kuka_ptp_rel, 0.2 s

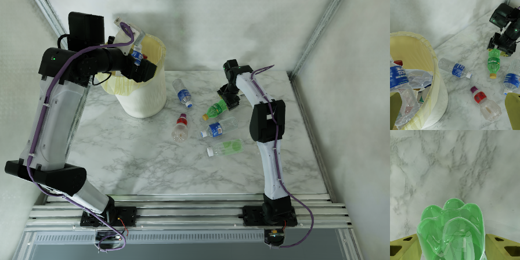R joints 15 143 131 -66 -3 74, 518 -175 49, 19 9 -98, -84 -49 -21, 54. L joints -15 94 122 -62 16 18, 393 145 422, 68 -50 -54, -63 -77 -9, 91. Camera -110 -9 851, 51 -1 -86, -1 -100 1

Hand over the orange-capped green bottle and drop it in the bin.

R: PTP_REL {A1 0.17, A2 -2.99, A3 -1.90, A4 3.43, A5 -1.06, A6 -0.96}
R: GRIP(13.3)
L: PTP_REL {A1 -0.03, A2 0.13, A3 0.44, A4 -0.29, A5 -0.06, A6 -0.03}
L: GRIP(92.8)
